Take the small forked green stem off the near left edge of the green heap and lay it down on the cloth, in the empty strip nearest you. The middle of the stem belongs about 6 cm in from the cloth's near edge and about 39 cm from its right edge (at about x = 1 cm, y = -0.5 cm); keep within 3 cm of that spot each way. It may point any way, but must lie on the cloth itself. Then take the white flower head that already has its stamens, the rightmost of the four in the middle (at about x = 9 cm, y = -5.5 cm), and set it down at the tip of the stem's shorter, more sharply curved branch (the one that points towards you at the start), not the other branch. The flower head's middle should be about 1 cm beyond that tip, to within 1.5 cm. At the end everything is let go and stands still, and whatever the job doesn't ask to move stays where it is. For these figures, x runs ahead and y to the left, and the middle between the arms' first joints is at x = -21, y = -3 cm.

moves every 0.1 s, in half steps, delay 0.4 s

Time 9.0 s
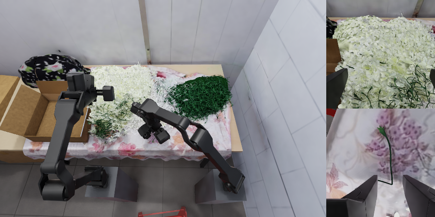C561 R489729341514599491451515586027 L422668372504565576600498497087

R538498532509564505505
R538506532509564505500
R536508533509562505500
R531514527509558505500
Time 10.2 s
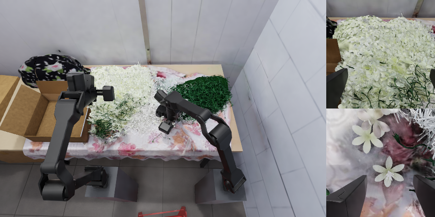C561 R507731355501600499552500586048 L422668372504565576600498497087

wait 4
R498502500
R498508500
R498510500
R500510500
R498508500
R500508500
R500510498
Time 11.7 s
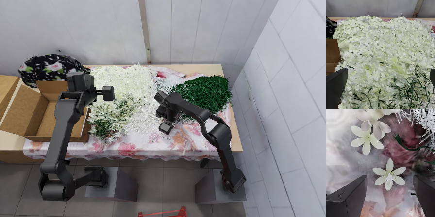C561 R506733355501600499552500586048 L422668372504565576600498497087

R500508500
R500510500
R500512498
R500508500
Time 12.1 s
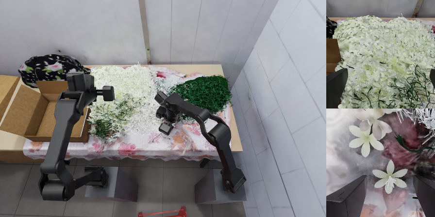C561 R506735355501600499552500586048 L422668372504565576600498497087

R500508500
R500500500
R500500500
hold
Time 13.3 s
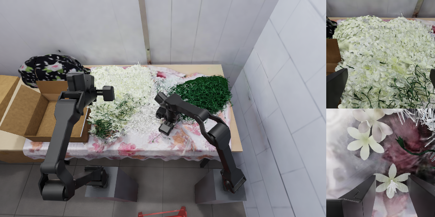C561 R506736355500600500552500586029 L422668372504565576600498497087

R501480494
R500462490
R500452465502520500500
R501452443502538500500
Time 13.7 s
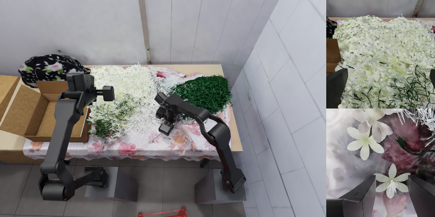C561 R506736355500600499552500586029 L422668372504565576600498497087

R501476419500552500500
R503498406500556500500
R501528423500540500500
R499542447500526500500
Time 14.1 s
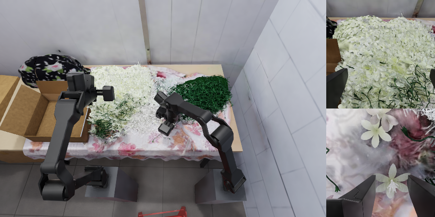C561 R506729351500600500558500581029 L422668372504565576600498497087

R500540478500510502500
R501532492
R500516500
R500504500
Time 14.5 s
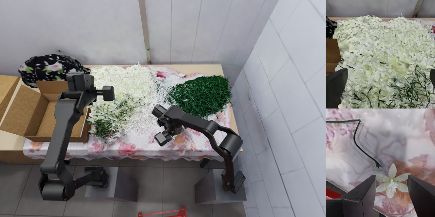C561 R506730334501600500581500559029 L422668372504565576600498497087

hold
hold
R498498500502500500514
R500498500500500500514
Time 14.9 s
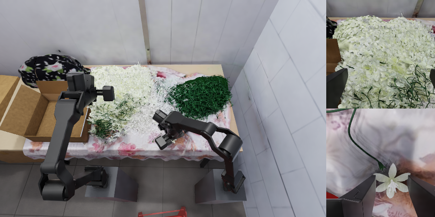C561 R507735333500600500583500556029 L422668372504565576600498497087

R502500500500500500509
hold
hold
hold
hold
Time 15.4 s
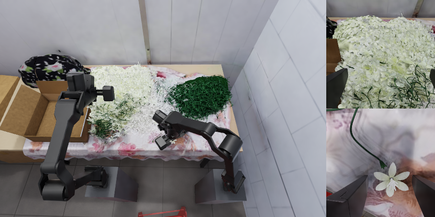C561 R506735332500600500583500556046 L422668372504565576600498497087

R500478500
R500454500
R498424502
R500410500
R498418502
R500434500
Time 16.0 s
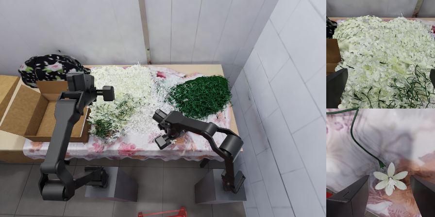C561 R506733333500600501583500556042 L422668372504565576600498497087

R500466500
R500488500
hold
hold
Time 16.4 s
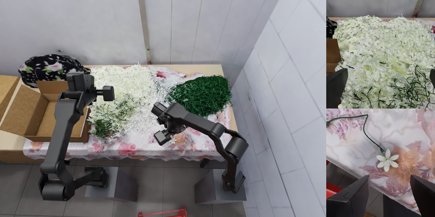C561 R506717333500600500583500556042 L422668372504565576600498497087

hold
hold
hold
hold
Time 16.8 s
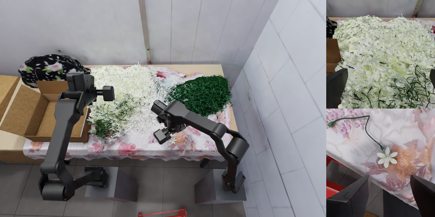C561 R506714333500600500583500556042 L422668372504565576600498497087

hold
hold
hold
hold
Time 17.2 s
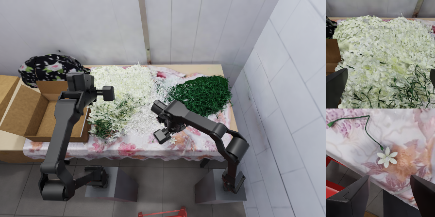C561 R506714333500600500583500556042 L422668372504565576600498497087

hold
hold
hold
hold
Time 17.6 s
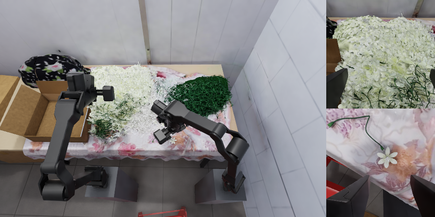C561 R506714333500600500583500556042 L422668372504565576600498497087

done
